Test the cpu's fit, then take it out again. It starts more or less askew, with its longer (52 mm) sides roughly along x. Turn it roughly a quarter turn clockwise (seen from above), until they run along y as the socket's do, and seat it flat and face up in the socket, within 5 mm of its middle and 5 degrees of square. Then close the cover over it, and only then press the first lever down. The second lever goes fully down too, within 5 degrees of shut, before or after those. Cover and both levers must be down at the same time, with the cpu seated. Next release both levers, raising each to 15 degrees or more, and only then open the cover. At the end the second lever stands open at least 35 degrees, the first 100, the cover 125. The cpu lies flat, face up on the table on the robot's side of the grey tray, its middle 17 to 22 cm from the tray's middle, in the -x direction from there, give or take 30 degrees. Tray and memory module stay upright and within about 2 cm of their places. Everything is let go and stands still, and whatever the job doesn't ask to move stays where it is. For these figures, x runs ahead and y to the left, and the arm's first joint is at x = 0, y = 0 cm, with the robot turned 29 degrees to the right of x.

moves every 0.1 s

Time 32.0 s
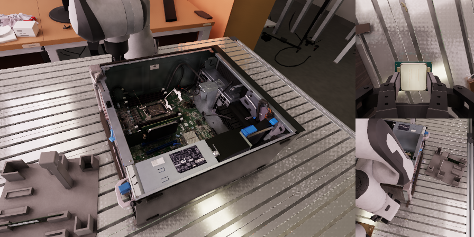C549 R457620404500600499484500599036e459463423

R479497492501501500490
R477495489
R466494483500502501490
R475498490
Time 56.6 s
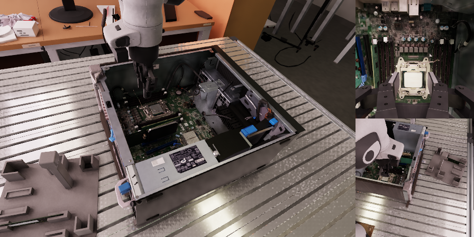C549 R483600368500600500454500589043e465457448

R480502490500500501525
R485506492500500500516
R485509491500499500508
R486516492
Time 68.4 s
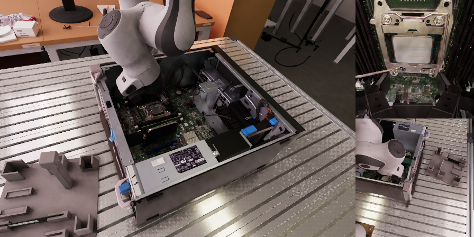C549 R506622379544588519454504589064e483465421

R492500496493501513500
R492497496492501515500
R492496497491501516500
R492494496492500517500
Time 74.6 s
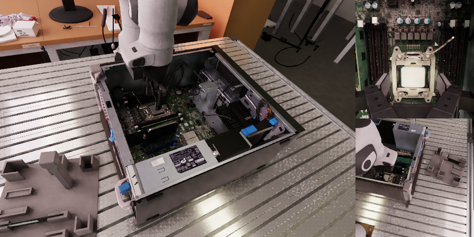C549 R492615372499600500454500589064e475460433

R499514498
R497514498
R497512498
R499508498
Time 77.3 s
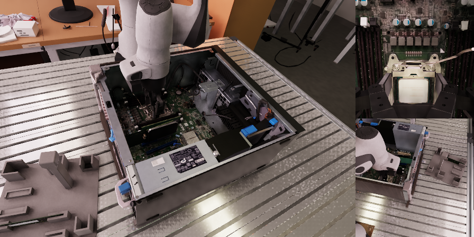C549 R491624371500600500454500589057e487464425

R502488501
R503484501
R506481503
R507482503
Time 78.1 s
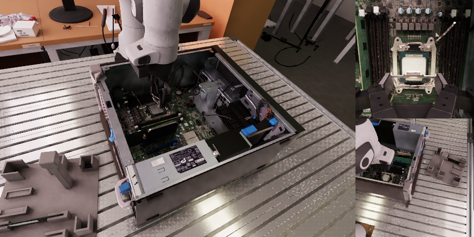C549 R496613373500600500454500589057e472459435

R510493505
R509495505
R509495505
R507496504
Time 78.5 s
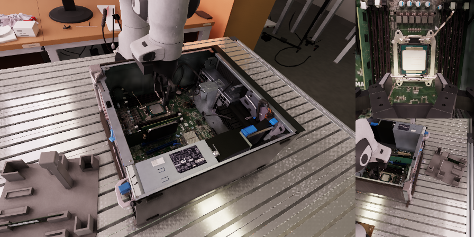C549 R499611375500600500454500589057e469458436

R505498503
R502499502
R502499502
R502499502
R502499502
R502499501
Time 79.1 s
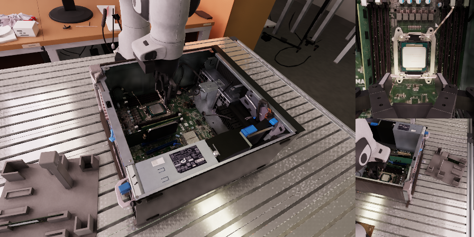C549 R499611375500600500454500589057e469458437

R501500501
hold
R501500501500501500514
R500500501500500500512
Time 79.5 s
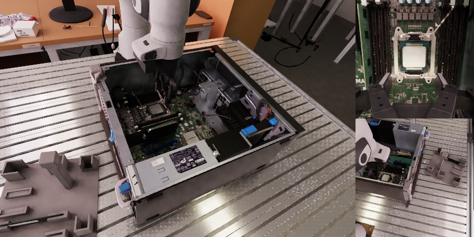C549 R500610375500600500454500589061e468458437

R500500501500500500512
R498501500500499500505
R498501498
R498501499
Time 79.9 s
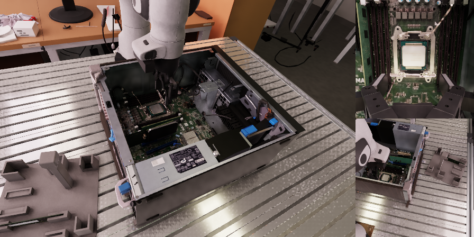C549 R500610375500600500454500589069e468458437

hold
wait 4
R487501493
R473502486
R474501487
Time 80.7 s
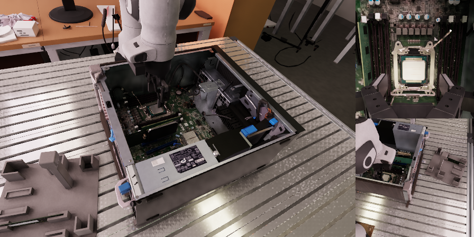C549 R492611372500600500454500589069e469459436

R496500486
R513501483
R518501488
R519500499
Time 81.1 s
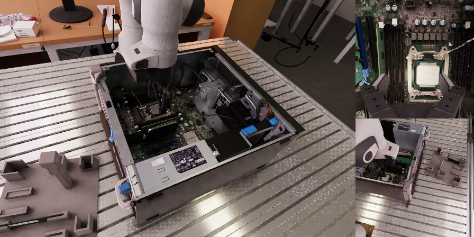C549 R496611366500600500454500589069e475460433

R521496511
R520495511
R520497512
R521500512
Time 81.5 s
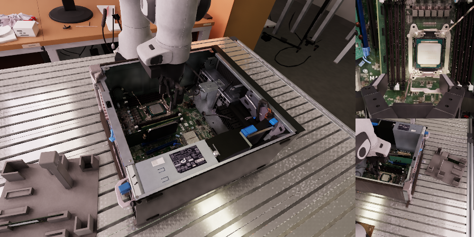C549 R505610371500600500454500589069e475459435

R519504511
R517507509
R514509507
R513509507
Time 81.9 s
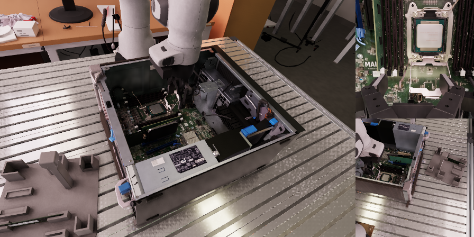C549 R511613374500600500454500589069e480460435

R509505505
R505503503
R490498495
R477496489
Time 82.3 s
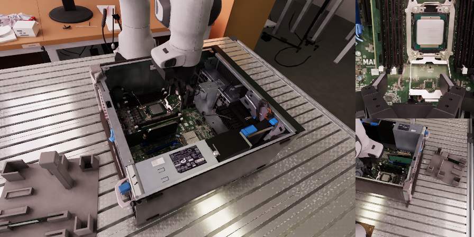C549 R510614374500600500454500589069e482460434

R467499488
R471502494
R484504499
R490507502
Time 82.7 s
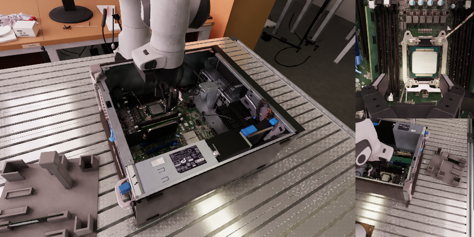C549 R500614371500600500454500589069e479460433

R490510504
R488511504
R492507503
R497506503
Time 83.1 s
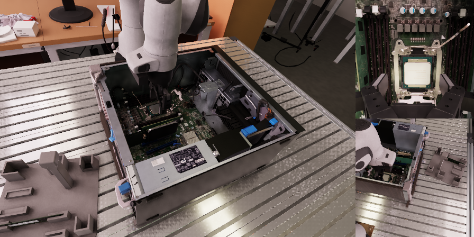C549 R496618372500600500454500589069e483462431

R498507503
R498508502
R499506502
R501503501
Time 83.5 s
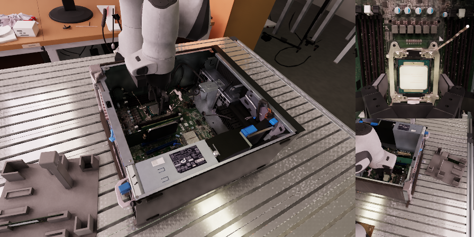C549 R495621373500600500454500589069e486463429

R501504501
R501505500
R500504500
hold
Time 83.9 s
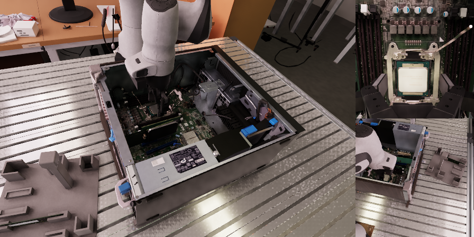C549 R494622373500600500454500589069e488464427

hold
hold
hold
hold
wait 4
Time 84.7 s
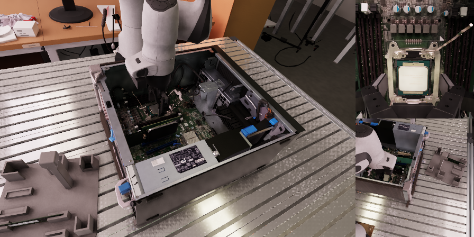C549 R495622373500600500454500589069e488464427

R500500500500500500460
R500500500500500500460
R500500500500500500460
R500500500500500500463
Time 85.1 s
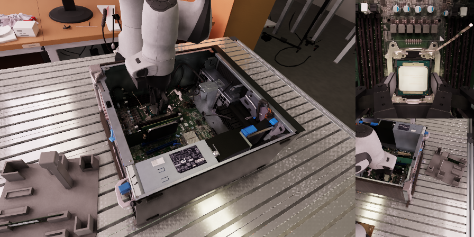C549 R495622373500600500454500589044e488464427

R500500500500500500472
R500500500501500501480
R500500500500500501480
R500500500500500500480
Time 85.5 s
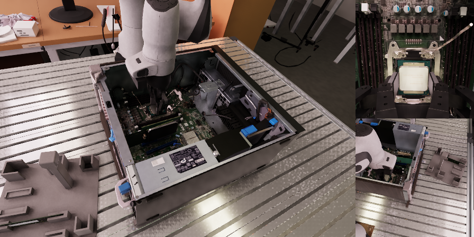C549 R495622373500600500454500589040e488464428

hold
hold
hold
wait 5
R500497500
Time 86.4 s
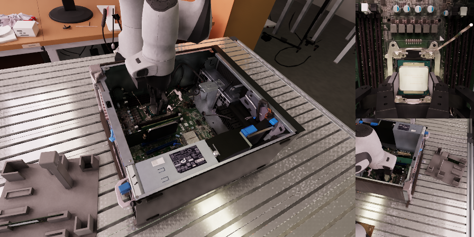C549 R495622373500600500454500589040e487463428

R500494500
R500485500
R500478500
R500484501
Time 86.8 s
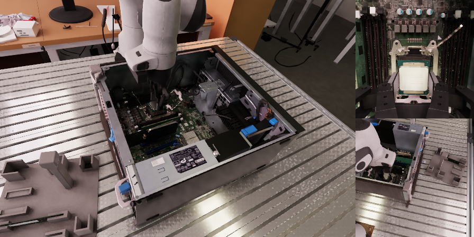C549 R495616373500600500454500589040e480461432

R499495501
R499502499
R502501498
R502499498
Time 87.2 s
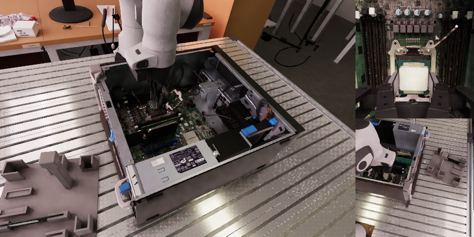C549 R495616373500600500454499589040e478460433

hold
hold
hold
hold
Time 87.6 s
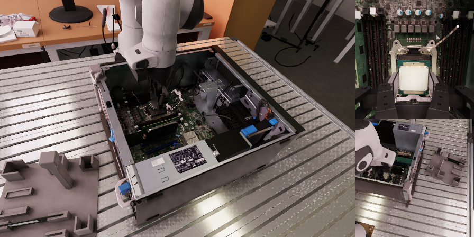C549 R495616373500600500454500589040e475460434

R499477500
R499455500
R496437500e399496554
R490430499e408504563
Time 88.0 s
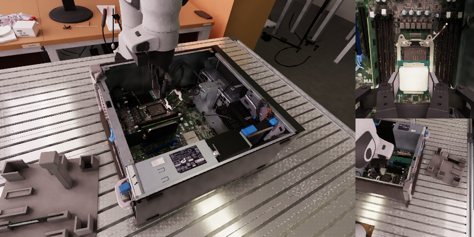C549 R496604373502600501454500589040e457458442

R486437496e437511556
R489451497
R477464490
R463468486
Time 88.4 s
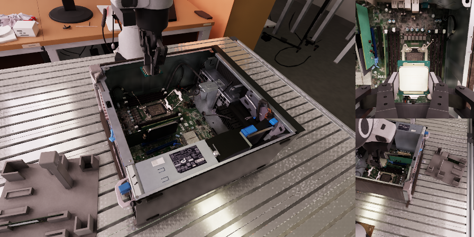C549 R490580370501600500454500589040e436463461

R459484486
R466495488
R470501488
R467500486
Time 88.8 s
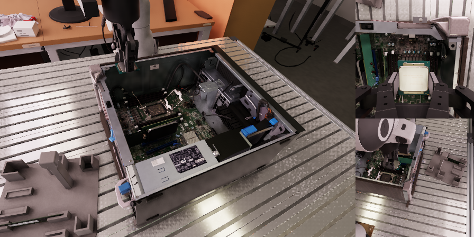C549 R473575364501600500454501589040e433465466

R465500485
R467502486
R467502486
R467501486
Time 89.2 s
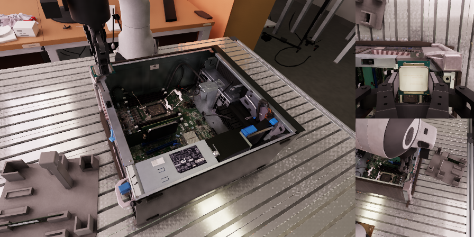C549 R460575359501600500454500589040e434464464

R466501486
R467501486e509495488
R467502486e510494486
R468502486
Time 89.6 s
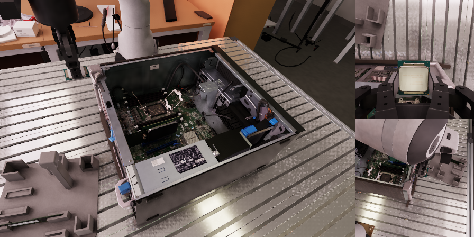C549 R445575352500600500454500589040e437463460

R468503486
R468504486
R469505486
R471512486
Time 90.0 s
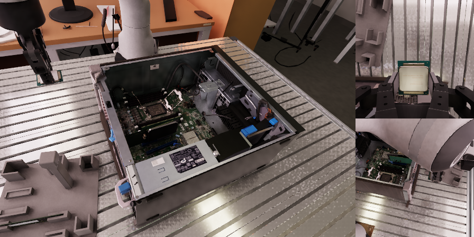C549 R432576348500600500454500589040e438462454

R473519487
R474523488
R482524491
R490516494e518499475
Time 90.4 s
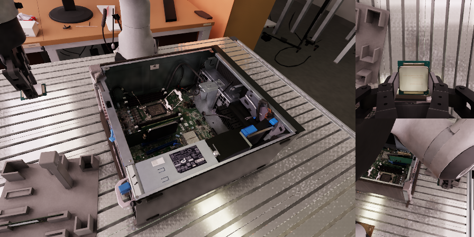C549 R422585343501600500454500589040e445461441

R493517496e502503482
R493514496
R490523496
R489530496
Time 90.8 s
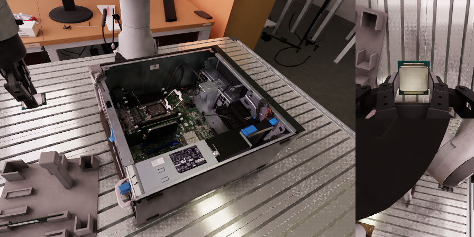C549 R420592342501600500454500589040e442463436

R490536496
R492534496
R492532495
R492533495
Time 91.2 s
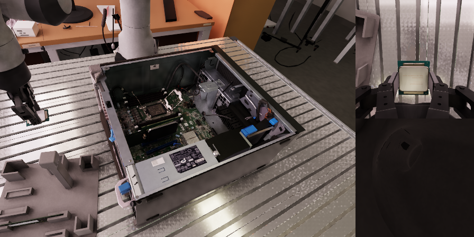C549 R417606341501600500454500589040e427471431

R493529496
R493523497
R494517497
R497517497
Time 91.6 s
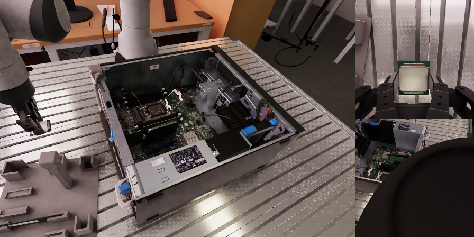C549 R415618340501600500454500589040e420477426

R497515498
R496508499
R497505499
R498506498
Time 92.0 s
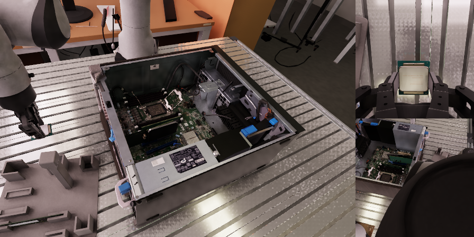C549 R415621340501600500454500589040e418480424

R499509499
R498509499
R497507499
R498507499
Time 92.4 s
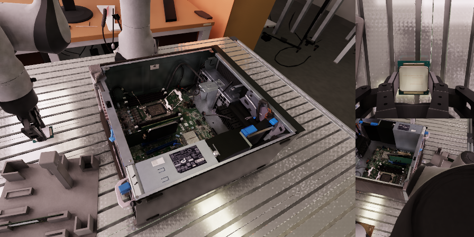C549 R414624340501600500454500589040e417482423

R499505499
R499502499
R498500499
hold
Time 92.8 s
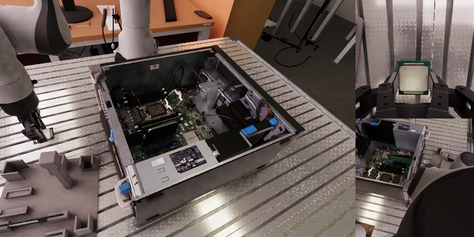C549 R415625339501600500454500589040e417482422

hold
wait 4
R500502500
R499505500
R500505499
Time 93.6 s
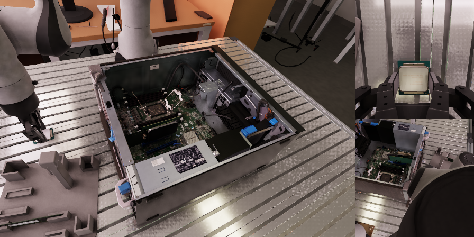C549 R414626340500600500454500589040e417483421

R500504499
R500503499
R500503500
R501504499
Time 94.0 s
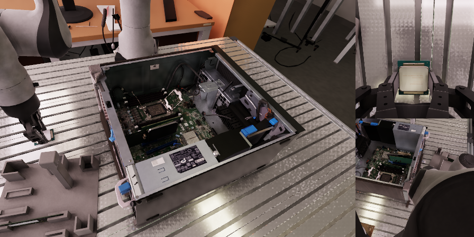C549 R414628340500600500454500589040e416483421

R500503499
R500503499
R500504500
R500505500
R500500500
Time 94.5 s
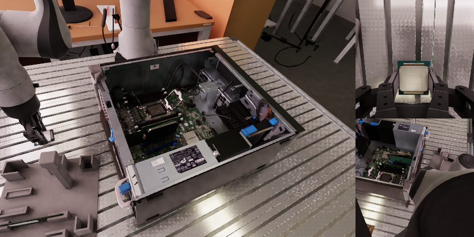C549 R414628339500600500454500589040e416484420

hold
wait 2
R500500500500500500520
R500500500500500500520
R500500500500500500520
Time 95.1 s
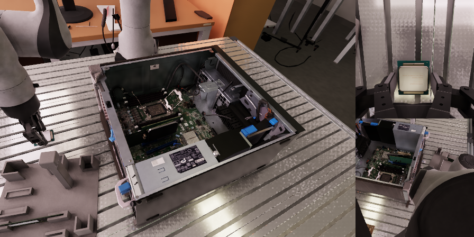C549 R414628339500600500454500589051e416484420

R500500500500500500513
hold
hold
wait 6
R500494500
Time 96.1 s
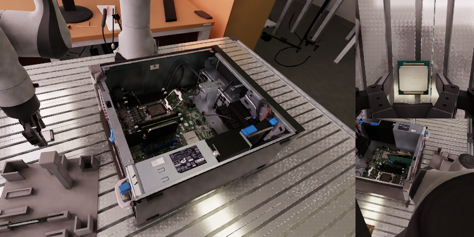C549 R414628339500600500454500589060e416484420

R500488500
R500473501
R501463502
R501457502
